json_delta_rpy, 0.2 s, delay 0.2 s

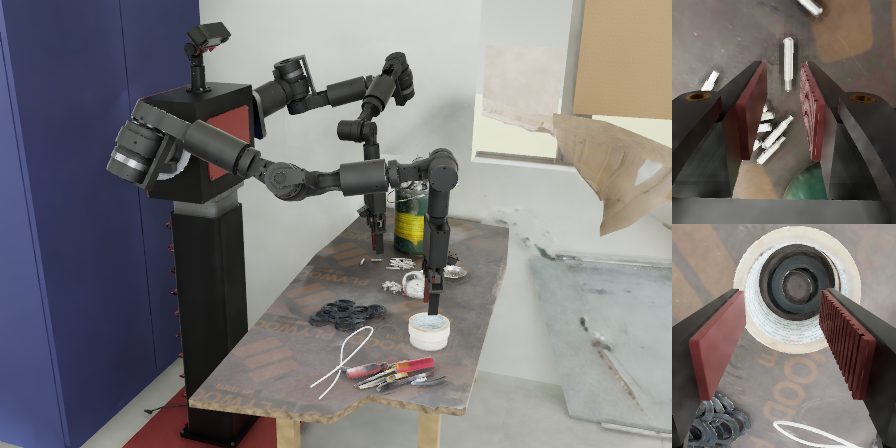R 634 -189 100, -4 11 -99, 40 -91 -11, 45. L 379 230 50, 7 5 -100, -60 80 0, 21. Camera 939 -1676 849, -32 88 -34, 94 34 0

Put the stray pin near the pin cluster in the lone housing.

{"right": {"grip": 0.54}, "left": {"position": {"x": -0.4, "y": -0.7, "z": -4.2}}}
